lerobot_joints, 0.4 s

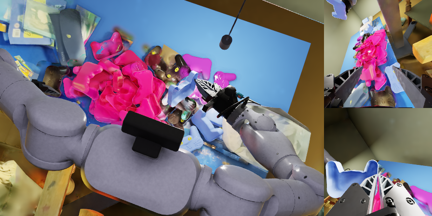R joints -68 -45 8 -70 77 -26 42, 318 -42 277, 38 91 -15, 75 -40 -53, 2. L joints 55 -33 66 -47 18 -47 70, 105 391 177, 28 -72 -64, -86 11 -50, 73. Camera -10 -45 1699, 15 5 -99, 35 -94 0
{"right_j1.pos": -68.4, "right_j2.pos": -45.3, "right_j3.pos": 8.3, "right_j4.pos": -69.9, "right_j5.pos": 77.3, "right_j6.pos": -26.4, "right_j7.pos": 41.9, "right_grip.pos": 2, "left_j1.pos": 54.7, "left_j2.pos": -33.4, "left_j3.pos": 65.6, "left_j4.pos": -46.6, "left_j5.pos": 17.6, "left_j6.pos": -46.8, "left_j7.pos": 70.1, "left_grip.pos": 88}

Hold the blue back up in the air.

{"right_j1.pos": -56.1, "right_j2.pos": -49.3, "right_j3.pos": -2.6, "right_j4.pos": -75.2, "right_j5.pos": 80.0, "right_j6.pos": -30.7, "right_j7.pos": 53.7, "right_grip.pos": 0, "left_j1.pos": 54.7, "left_j2.pos": -33.4, "left_j3.pos": 65.6, "left_j4.pos": -46.6, "left_j5.pos": 17.6, "left_j6.pos": -46.8, "left_j7.pos": 70.1, "left_grip.pos": 89}
